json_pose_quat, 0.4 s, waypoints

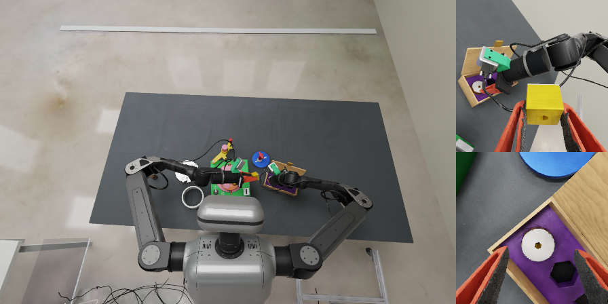R 378 -239 76, 30 17 -94, 54 -84 2, 59. L 320 -95 301, 11 -94 -34, -64 -32 70, 29. Camera 78 5 1225, 37 1 -93, 3 -100 0
{"right": {"position": [0.378, -0.239, 0.076], "rotation": [0.038, -0.944, -0.277, -0.172], "gripper": 0.059}, "left": {"position": [0.320, -0.095, 0.301], "rotation": [0.525, 0.778, -0.250, 0.238], "gripper": 0.029}}

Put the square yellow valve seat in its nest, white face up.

{"right": {"position": [0.378, -0.240, 0.075], "rotation": [0.038, -0.944, -0.278, -0.172], "gripper": 0.060}, "left": {"position": [0.301, -0.094, 0.318], "rotation": [0.545, 0.746, -0.285, 0.256], "gripper": 0.022}}
